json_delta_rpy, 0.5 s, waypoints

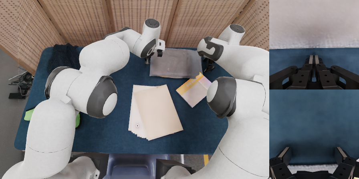R 691 -440 10, -1 0 -100, -100 0 1, 74. L 680 -47 28, 1 0 -100, -100 1 -1, 2. Camera 154 -17 858, 36 4 -93, 9 -100 -1

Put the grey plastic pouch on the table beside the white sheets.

{"right": {"position": {"x": 1.0, "y": 11.1, "z": -0.8}, "rotation": {"roll": -0.1, "pitch": -0.4, "yaw": 0.0}, "grip": 0.88}, "left": {"position": {"x": -4.6, "y": -12.7, "z": 6.4}, "rotation": {"roll": 0.1, "pitch": 0.4, "yaw": -0.1}, "grip": 0.00}}
